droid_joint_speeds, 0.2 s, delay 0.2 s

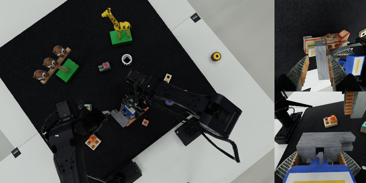R joints 26 109 67 -32 -66 -57, 265 28 147, -30 88 -38, 94 20 -27, 63. L joints -13 104 92 -76 27 -26, 313 109 177, -10 -43 -90, 22 -89 40, 32. Camera 294 -49 833, 5 -3 -100, -57 -82 0

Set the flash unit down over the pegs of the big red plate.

[0.00, 0.01, 0.34, -0.69, 0.22, -0.04, 0.54, 0.16, -0.22, -0.22, 0.13, -0.30, 0.33, 0.66]
